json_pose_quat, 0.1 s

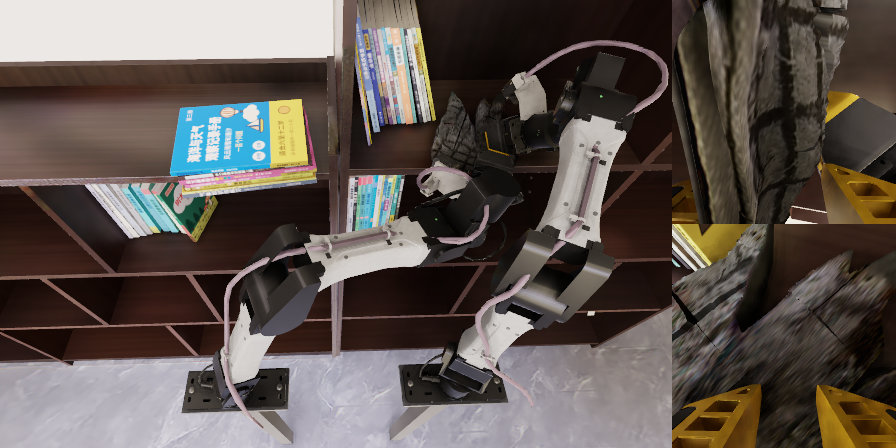R 387 -313 28, 66 29 -69, 38 -92 -3, 31. L 314 -281 15, 86 -48 -16, 15 -5 99, 37. Camera -166 19 549, 56 -1 -83, -3 -100 0
{"right": {"position": [0.387, -0.313, 0.028], "rotation": [0.088, -0.904, -0.173, -0.381], "gripper": 0.031}, "left": {"position": [0.314, -0.281, 0.015], "rotation": [0.563, 0.651, 0.396, 0.321], "gripper": 0.037}}

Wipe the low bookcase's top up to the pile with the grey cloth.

{"right": {"position": [0.377, -0.315, 0.028], "rotation": [0.096, -0.895, -0.197, -0.388], "gripper": 0.030}, "left": {"position": [0.312, -0.281, 0.020], "rotation": [0.568, 0.650, 0.392, 0.319], "gripper": 0.036}}
